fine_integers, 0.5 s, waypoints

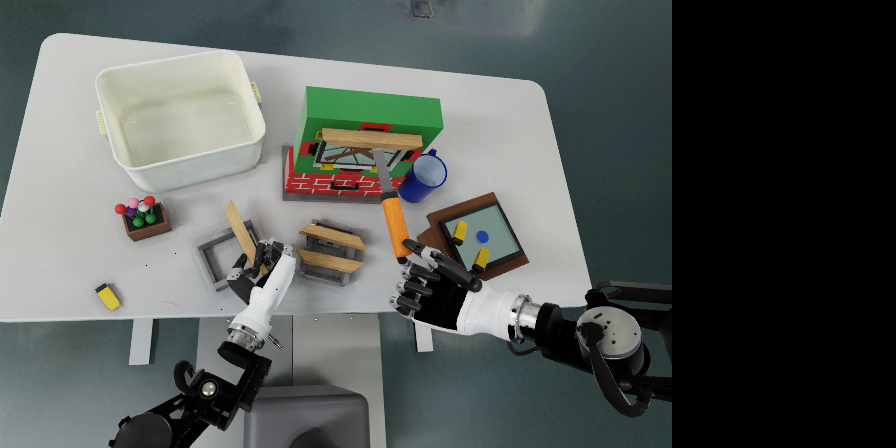R 337 -17 260, 86 51 3, 1 4 -100, 18, tips -63 125 174, -72 166 192, -67 123 143, -86 121 132, -107 126 124. L 366 178 51, 66 41 -63, 49 -87 -7, 18, tips 31 116 190, 33 172 200, 40 128 150, 61 130 141, 82 136 135. Camera 195 170 748, 31 -19 -93, 0 -98 20
33699,-1693,25969,-13772,8076,-7978,1751,-6294,12519,17373,-7239,16557,19158,-6651,12289,14313,-8639,12119,13244,-10722,12577,12387,36562,17841,5150,-25387,-6172,-11789,1831,3086,11622,19045,3344,17220,19972,3978,12835,14981,6053,13015,14079,8150,13556,13464

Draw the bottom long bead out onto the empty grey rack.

33768,-1738,25982,-13767,8081,-7993,0,-6338,12459,17388,-7228,16481,19149,-6651,12289,14313,-8639,12119,13244,-10722,12577,12387,36548,17709,4629,-25438,-6139,-11805,0,3085,11627,19044,3344,17198,19969,3978,12835,14981,6053,13015,14079,8150,13555,13464
